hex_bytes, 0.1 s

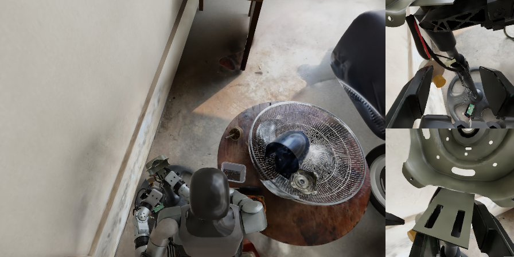R -170 1059 329, -77 8 64, 64 -2 77, 29. L -187 1091 255, 27 49 83, 80 36 -48, 55. Camera 1149, -2 89 46, 100 2 0

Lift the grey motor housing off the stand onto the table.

8138007FF80280E806FFF7ED8107F47EF7E781551A
